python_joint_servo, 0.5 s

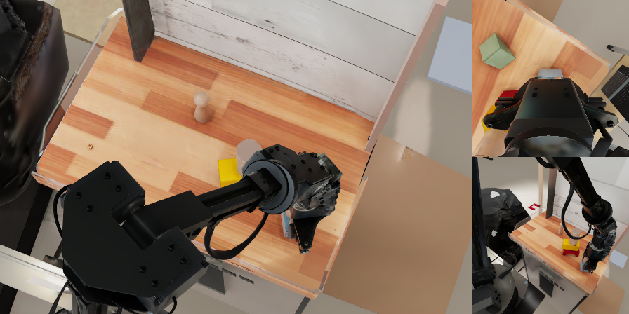R joints -25 15 33 2 42 32, 245 -131 34, 0 -1 -100, -87 -50 0, 29. Camera 9 -152 867, 32 13 -94, 39 -92 0
arm.servo_j([-0.430, 0.264, 0.580, 0.041, 0.739, 0.556])
arm.gripper.move(0.029)

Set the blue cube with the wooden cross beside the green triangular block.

arm.servo_j([-0.431, 0.270, 0.581, 0.041, 0.737, 0.559])
arm.gripper.move(0.044)
